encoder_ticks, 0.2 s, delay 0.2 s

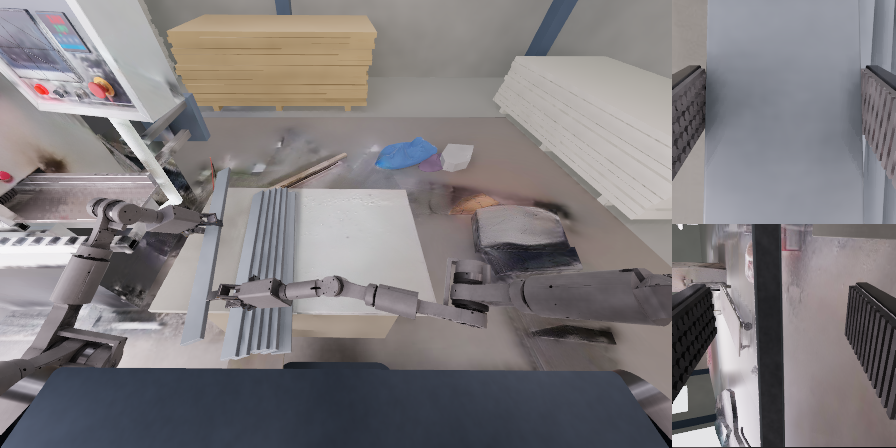R joints -57 115 37 -56 78 19 21, 309 313 181, 5 93 -37, 6 -37 -93, 56. L joints 66 88 -98 -96 -24 82 -33, 580 441 168, 53 -22 -82, 19 -91 37, 60. Torso joints 103. Base. Head 0 49. Camera 59 1 793, 65 0 -76, 1 -100 1
1404,3358,2474,1410,2940,2259,2287,56,2797,3050,932,961,1775,2981,1672,60,103,0,0,2048,2048,2601

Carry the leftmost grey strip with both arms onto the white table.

1408,3358,2474,1410,2932,2259,2301,56,2784,3052,944,953,1786,2996,1654,19,103,0,0,2048,2048,2601
